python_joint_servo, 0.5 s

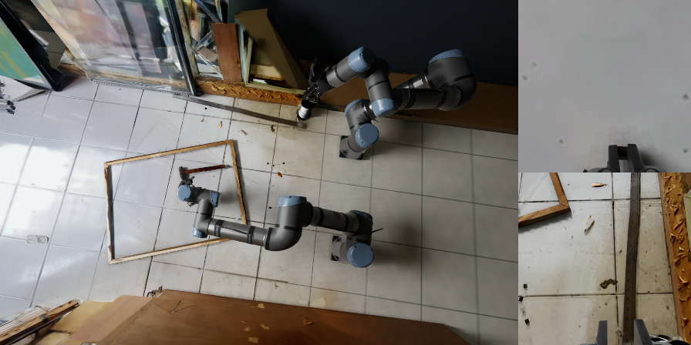R joints -73 -54 -112 -79 82 16, 372 -370 420, 45 -1 -89, -2 -100 0, 22. L joints -92 -153 -39 -78 90 38, 858 139 25, 0 0 -100, -65 -76 0, 10. Camera 505 205 1368, 3 -20 -98, -99 -14 0
right.servo_j([-1.266, -0.942, -1.959, -1.371, 1.425, 0.285])
right.gripper.move(0.022)
left.servo_j([-1.607, -2.672, -0.676, -1.360, 1.572, 0.660])
left.gripper.move(0.010)

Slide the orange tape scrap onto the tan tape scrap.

left.servo_j([-1.606, -2.662, -0.637, -1.420, 1.570, 0.661])
left.gripper.move(0.026)
